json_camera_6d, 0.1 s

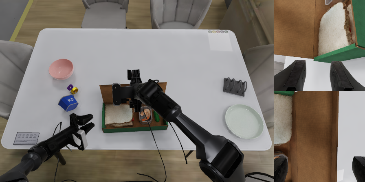R -22 -3 765, -28 -5 96, -5 -100 -6, 80. L -199 129 812, 63 -39 67, 1 87 50, 27. Camera 896, 1 -49 -87
{"right": {"position": [-0.022, -0.003, 0.765], "rotation": [-0.960, 0.066, -0.273, -0.051, -0.997, -0.062], "gripper": 0.080}, "left": {"position": [-0.199, 0.129, 0.812], "rotation": [0.777, 0.305, -0.551, 0.012, 0.868, 0.497], "gripper": 0.027}}

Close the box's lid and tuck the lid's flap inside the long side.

{"right": {"position": [-0.023, -0.003, 0.768], "rotation": [-0.960, 0.068, -0.273, -0.052, -0.997, -0.064], "gripper": 0.080}, "left": {"position": [-0.199, 0.129, 0.812], "rotation": [0.777, 0.304, -0.551, 0.013, 0.868, 0.496], "gripper": 0.027}}
